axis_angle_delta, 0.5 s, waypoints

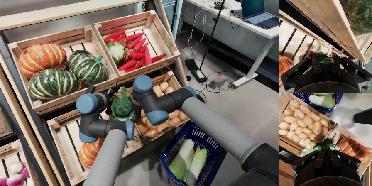R 483 204 731, 26 13 -96, -90 39 -19, 1. L 536 355 755, 71 -9 -70, 61 -42 67, 49. Camera -70 142 1459, 69 6 -73, 8 -100 0

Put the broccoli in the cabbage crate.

right position: -1.1 2.1 -2.5; rotation: 0.38 0.73 0.57 1.8; gripper: 0.0
left position: -0.9 1.3 -3.0; rotation: -0.04 0.98 -0.21 1.9; gripper: 4.9
